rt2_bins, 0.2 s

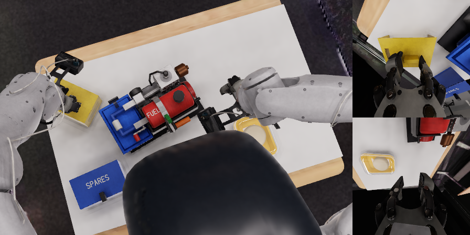R 356 -199 193, 27 7 -96, 93 23 28, 40. L 498 218 81, 15 -14 -98, -67 -75 0, 39. Camera 140 21 1270, 19 -6 -98, -29 -96 0

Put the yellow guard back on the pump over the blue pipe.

0 128 128 128 128 128 128 170 129 129 128 128 128 128 255
